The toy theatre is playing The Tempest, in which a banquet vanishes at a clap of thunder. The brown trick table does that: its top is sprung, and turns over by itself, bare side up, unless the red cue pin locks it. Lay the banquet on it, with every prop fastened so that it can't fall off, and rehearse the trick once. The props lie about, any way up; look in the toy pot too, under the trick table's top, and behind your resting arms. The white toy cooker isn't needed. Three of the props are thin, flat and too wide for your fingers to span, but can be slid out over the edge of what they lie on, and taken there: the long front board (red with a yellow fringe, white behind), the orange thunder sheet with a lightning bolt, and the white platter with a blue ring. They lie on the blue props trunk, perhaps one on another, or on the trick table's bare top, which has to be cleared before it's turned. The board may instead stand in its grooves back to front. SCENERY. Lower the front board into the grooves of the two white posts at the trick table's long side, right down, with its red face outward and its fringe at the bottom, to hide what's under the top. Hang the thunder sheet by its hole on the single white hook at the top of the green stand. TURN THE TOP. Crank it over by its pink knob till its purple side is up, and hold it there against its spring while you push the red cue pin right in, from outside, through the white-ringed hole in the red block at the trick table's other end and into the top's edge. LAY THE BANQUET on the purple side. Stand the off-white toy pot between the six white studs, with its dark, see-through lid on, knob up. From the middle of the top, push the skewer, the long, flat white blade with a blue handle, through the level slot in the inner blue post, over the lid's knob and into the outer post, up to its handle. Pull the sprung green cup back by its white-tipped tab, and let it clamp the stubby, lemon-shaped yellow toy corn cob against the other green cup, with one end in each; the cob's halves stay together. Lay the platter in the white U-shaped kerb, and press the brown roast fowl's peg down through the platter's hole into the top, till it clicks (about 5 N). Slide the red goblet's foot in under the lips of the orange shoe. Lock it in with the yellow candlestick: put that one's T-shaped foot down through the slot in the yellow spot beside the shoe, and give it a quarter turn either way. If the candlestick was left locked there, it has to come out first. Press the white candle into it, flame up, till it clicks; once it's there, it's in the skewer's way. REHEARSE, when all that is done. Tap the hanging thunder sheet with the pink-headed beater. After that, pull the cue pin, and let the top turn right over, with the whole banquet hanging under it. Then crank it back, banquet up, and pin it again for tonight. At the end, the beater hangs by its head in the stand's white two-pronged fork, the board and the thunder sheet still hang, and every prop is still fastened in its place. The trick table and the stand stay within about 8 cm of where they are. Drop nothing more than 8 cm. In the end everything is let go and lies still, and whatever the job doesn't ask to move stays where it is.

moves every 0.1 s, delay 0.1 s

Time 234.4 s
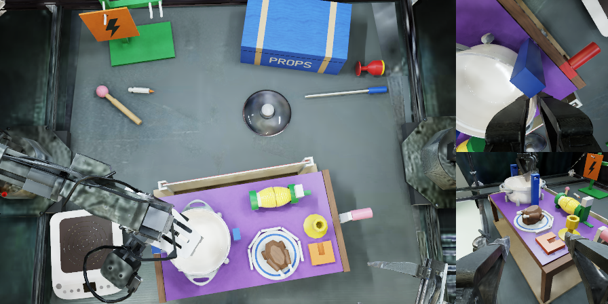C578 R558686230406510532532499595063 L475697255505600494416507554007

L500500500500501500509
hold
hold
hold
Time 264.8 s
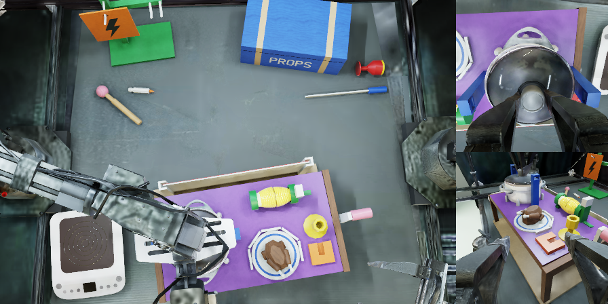C578 R558686230406510532532499595063 L486688247503599488401501486027

L503507500
L503510501
L502511502
L501510502
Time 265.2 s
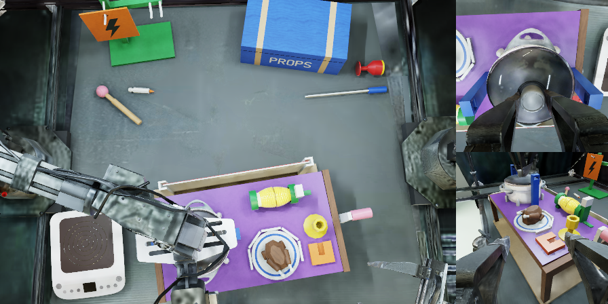C578 R558686230406510532532499595063 L486688246504599487401502485027

L501509502
L501508502
L501508502
L501508502
L501508502
L501507502
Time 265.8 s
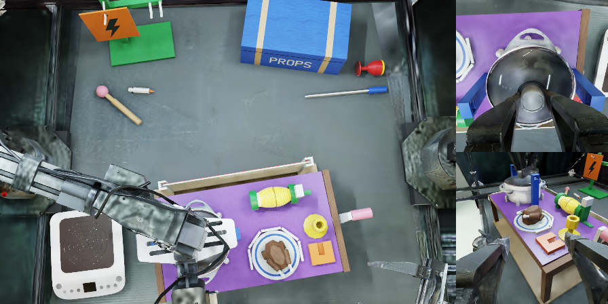C578 R558686230406510532532499595063 L486689246503599487401501485027

L501506502
L501505503
L501503502
hold
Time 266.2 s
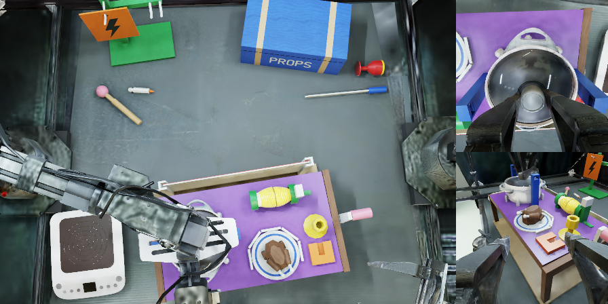C578 R558686230406510532532499595063 L487690247502599487401500485027

hold
R497501505496501493481 L500501500500500501514
R494502510492503487481 L500501500500500500514
R492500515489504483490 L500501500501500500511
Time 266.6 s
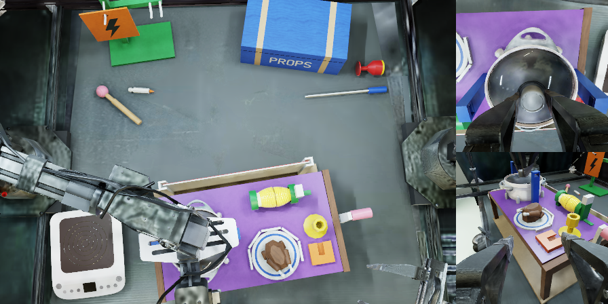C578 R558686230406515532532499595050 L487691247502599487401500485033

R490499517488505482500
R491499515488506482500 L499492501
R491499514488506483500 L500485502
R491499513488505483500 L500473502
